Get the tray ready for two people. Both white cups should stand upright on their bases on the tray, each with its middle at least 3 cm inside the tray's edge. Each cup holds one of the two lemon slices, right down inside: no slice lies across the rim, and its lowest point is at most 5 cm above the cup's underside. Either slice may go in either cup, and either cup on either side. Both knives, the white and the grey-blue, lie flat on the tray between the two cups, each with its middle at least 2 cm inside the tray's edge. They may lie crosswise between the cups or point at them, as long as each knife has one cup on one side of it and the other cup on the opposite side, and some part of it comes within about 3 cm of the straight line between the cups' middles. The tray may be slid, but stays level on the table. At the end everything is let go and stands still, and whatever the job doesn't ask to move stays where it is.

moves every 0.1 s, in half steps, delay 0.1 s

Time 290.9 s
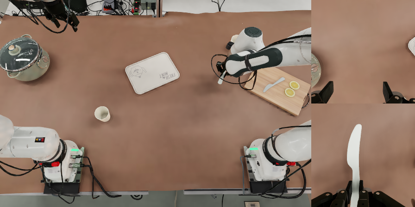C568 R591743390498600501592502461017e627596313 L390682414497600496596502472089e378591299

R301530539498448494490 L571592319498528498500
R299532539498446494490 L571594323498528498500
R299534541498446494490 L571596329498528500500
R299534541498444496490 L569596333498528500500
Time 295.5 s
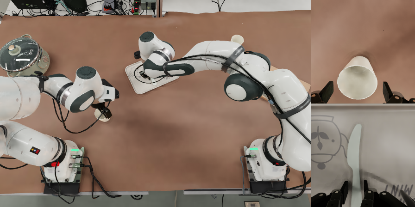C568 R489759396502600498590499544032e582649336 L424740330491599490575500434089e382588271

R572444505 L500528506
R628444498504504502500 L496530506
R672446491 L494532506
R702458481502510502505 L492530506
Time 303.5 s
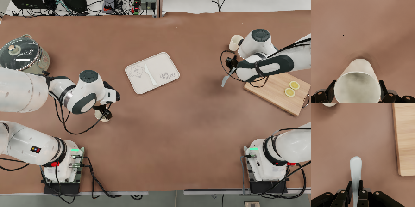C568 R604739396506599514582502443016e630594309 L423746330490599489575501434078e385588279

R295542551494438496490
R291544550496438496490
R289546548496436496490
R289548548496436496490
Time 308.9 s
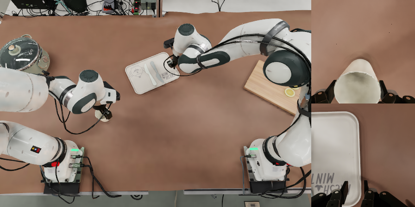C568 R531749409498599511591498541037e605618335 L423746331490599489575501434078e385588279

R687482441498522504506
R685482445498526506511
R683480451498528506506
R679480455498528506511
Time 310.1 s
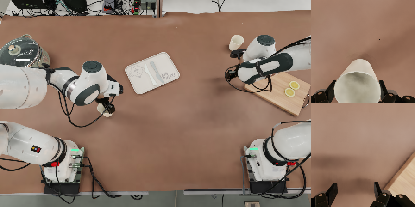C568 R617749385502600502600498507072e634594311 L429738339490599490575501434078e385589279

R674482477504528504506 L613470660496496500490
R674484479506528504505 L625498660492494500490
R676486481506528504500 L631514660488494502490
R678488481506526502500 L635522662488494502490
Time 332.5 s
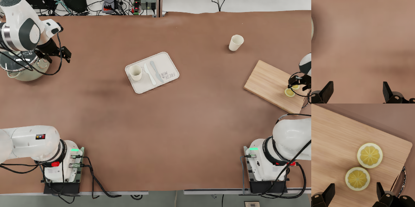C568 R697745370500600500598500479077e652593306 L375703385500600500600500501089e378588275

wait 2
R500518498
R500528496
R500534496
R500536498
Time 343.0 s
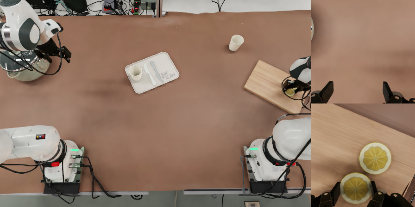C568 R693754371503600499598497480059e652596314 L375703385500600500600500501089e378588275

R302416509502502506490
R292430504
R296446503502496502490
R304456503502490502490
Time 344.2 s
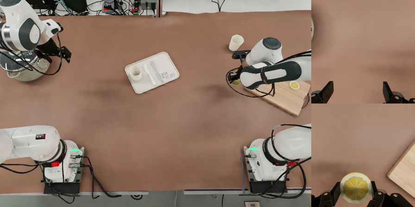C568 R607739379499600508599500512059e633590297 L375703385500600500600500501089e378588275

R309482533510462502490
R305490535508462502490
R303496537506464504490
R299498539506464504490
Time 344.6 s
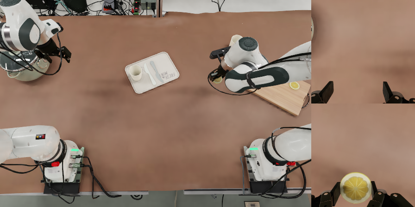C568 R579735381497599514594499533059e628592300 L375703385500600500600500501089e378588275

R299498539506464506490
R297498539506464506490
R297498539504464506490
R297498539504464504490
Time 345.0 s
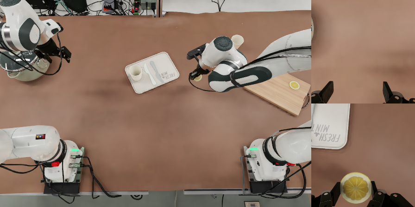C568 R550734385490598517585499552059e621596310 L375703385500600500600500501089e378588275

R297498537504464504490
R297498537504462504490
R297498537504462504490
R299496539504462504490
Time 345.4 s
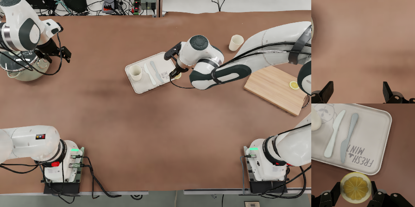C568 R521734388483597519573500568059e611604320 L375703385500600500600500501089e378588275

R299496541504466502490
R297496543502470502490
R309496541500478502490
R321496539500484500490
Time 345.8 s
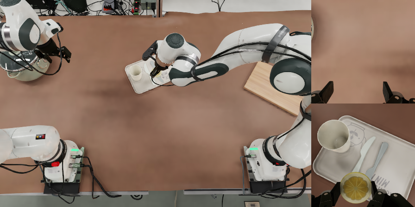C568 R493733391477596518561499580059e599616328 L375703385500600500600500501089e378588275

R363496536498492500490
R397496532
R441494529
R472490528
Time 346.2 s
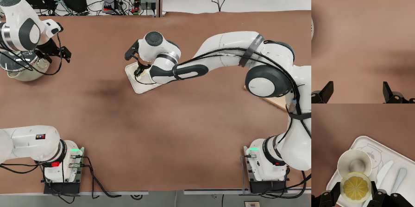C568 R473734393476596517556500583059e589629331 L375703385500600500600500501089e378588275

R492486522
R500484518
R502482512
R502484510
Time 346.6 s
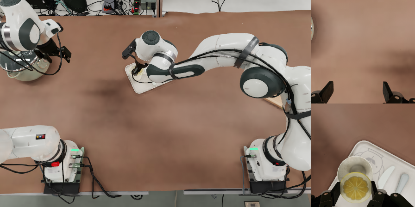C568 R471735395475595517557500582059e587633332 L375703385500600500600500501089e378588275

R500486508
R498492504
R498498498
R498502496
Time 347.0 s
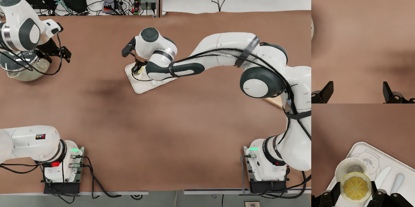C568 R471733396477596517557499582059e587633332 L375703385500600500600500501089e378588275

R498504496
R500504498
hold
hold
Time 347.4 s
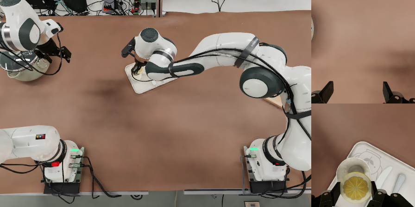C568 R471733396477596517556499583059e586633332 L375703385500600500600500501089e378588275

hold
hold
hold
hold
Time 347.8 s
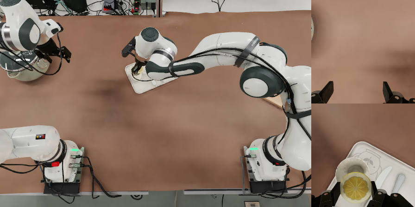C568 R471733396477596516556500583059e587634333 L375703385500600500600500501089e378588275

R490500500
R482502504
R468504509
R458510513
R454514513
R454516511
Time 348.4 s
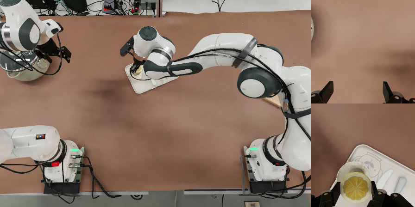C568 R469733397476596516556500583059e585636333 L375703385500600500600500501089e378588275

R466524509
R478530506
R488532504
R494528504
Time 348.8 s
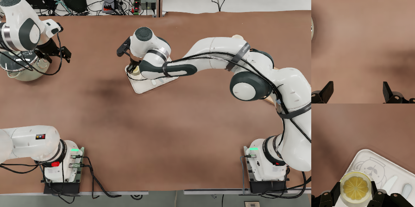C568 R464736398476596515556501583059e582643334 L375703385500600500600500501089e378588275

R496518502504500498519
R496510502504498500519
R496502502504498500519
R498498500504500500513
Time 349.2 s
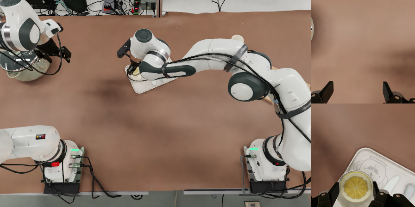C568 R464739398476596515556501583064e581645334 L375703385500600500600500501089e378588275

R512490498
R524480498
R578474493
R630468488
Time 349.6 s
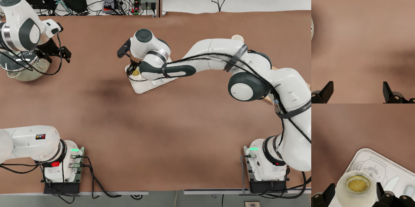C568 R464739398476596515556501583077e581645334 L375703385500600500600500501089e378588275

R698472481502506496500
R749476472500510494500
R779482459498518492500
R789488447496524490500
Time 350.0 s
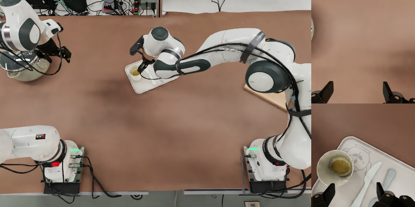C568 R484736401475595517558500582077e594628335 L375703385500600500600500501089e378588275

R789492441494534490500
R781494441494540492500
R775494445494546492500
R771494451494550492500
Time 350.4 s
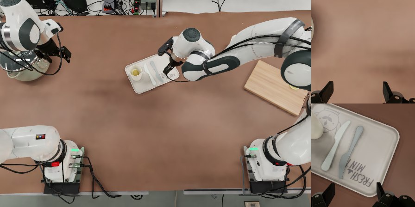C568 R521738398482597516568500574077e610610328 L375703385500600500600500501089e378588275

R767492455494552494500
R763492458496552496500
R759492460496552496500
R757492460496550496500
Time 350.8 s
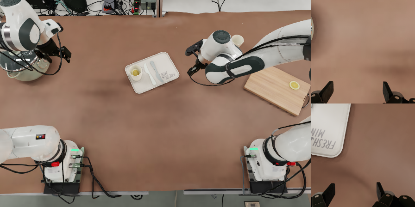C568 R558739394490598514583501556077e622599318 L375703385500600500600500501089e378588275

R755494462496548496500
R751494462496546496500
R749494464498546496500
R745496464498546498500
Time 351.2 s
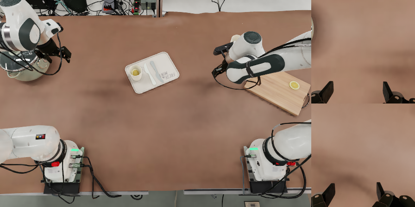C568 R595741391496599510594500535077e631594310 L375703385500600500600500501089e378588275

R741498464496548498500
R737500464496548500500
R733502466496548500500
R731504466494546500500
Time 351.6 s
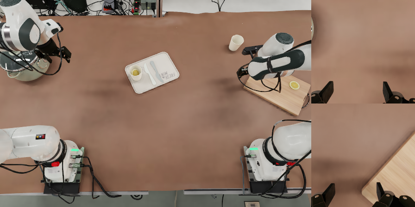C568 R632744388500600507599499513077e638592306 L375703385500600500600500501089e378588275

R729506466494546502500
R725510466492546502500
R723520472492540502500
R724530480492536502500
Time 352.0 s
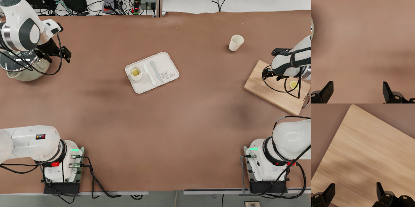C568 R667744384501600504600499491077e645593307 L375703385500600500600500501089e378588275

R706544486494528504500
R688556489494522504500
R634560494494514502500
R588560500496508502500
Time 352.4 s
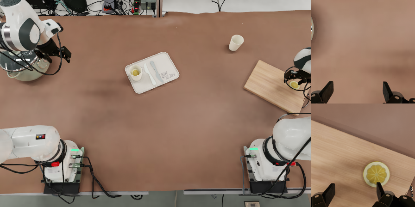C568 R698749381501600502598500478077e654597314 L375703385500600500600500501089e378588275

R540548503498506502500
R514534504
R504516504
R504504502
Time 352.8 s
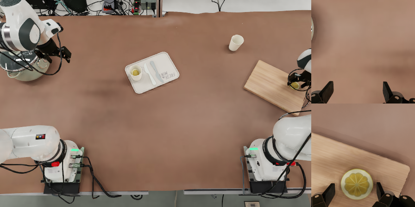C568 R706757381499600499597500476077e659602322 L375703385500600500600500501089e378588275

R506498500
R508496500
R508496498
R508496498
R506496496
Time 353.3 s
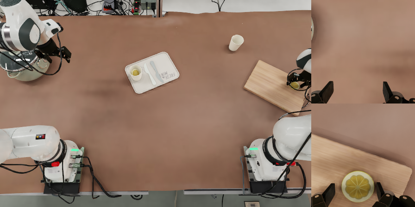C568 R706757381499600499597500476077e660603323 L375703385500600500600500501089e378588275

R504498494
R500498494
R498498494
R498498494
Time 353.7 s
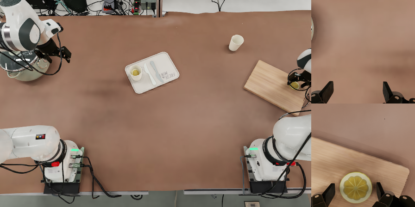C568 R707757382500600500597500475077e660603323 L375703385500600500600500501089e378588275

R498498496
R498496496
R498496498
R498496500
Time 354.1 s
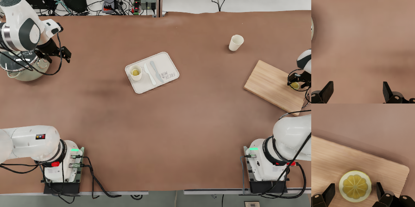C568 R707757381500600500597500475077e660603323 L375703385500600500600500501089e378588275

R498496500
R496496502
R496496502500498500460
R496496500500498500460
R498496500500500500460
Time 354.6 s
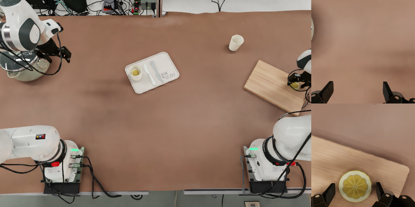C568 R707757381500600500597500475068e660603323 L375703385500600500600500501089e378588275

R496498498498500500460
R496500498498500500460
R498500498498500500460
R500500500498500500460
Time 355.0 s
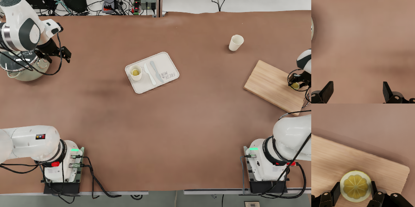C568 R706757381500600500597500476059e659602322 L375703385500600500600500501089e378588275

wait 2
R502486500
R500472502
R482438518
R463408535
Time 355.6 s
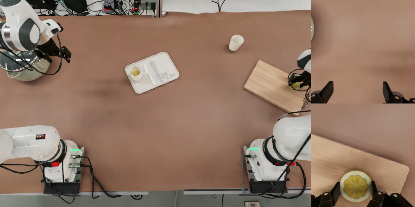C568 R706755381500600500597500476059e658601321 L375703385500600500600500501089e378588275

R425404569502498498490
R396408596504496498490
R376432612508492496490
R366454622512488496490
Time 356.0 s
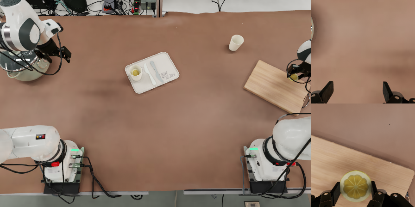C568 R695742391500600502597501477059e652597315 L375703385500600500600500501089e378588275

R368470624514484494490
R374478628514482494490
R378482632518482494490
R380486638518482494490
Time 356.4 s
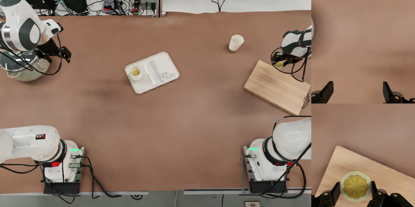C568 R673736407500600509599501486059e646596315 L375703385500600500600500501089e378588275

R380496642518482494490
R377506648518484494490
R375514652518484496490
R373520656520484496490
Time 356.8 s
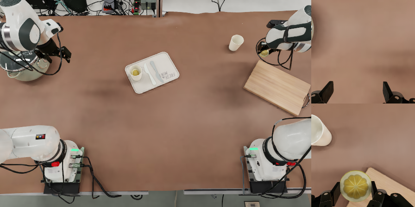C568 R652731425500598519600501496059e642597319 L375703385500600500600500501089e378588275

R381522648518484498490
R392524638516486498490
R420524611510492498490
R444524589508496498490
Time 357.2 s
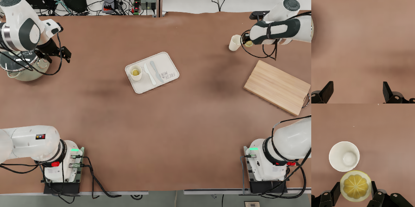C568 R635730440498597526600501504059e638602326 L375703385500600500600500501089e378588275

R473524562
R491522542
R501520530
R504518524
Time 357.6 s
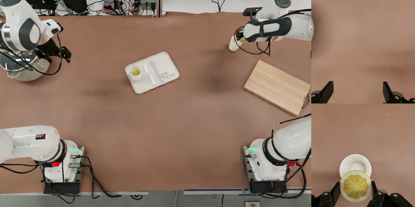C568 R628731448498596528600500507059e635605332 L375703385500600500600500501089e378588275

R504518524
R504518522
R504516518
R502510512
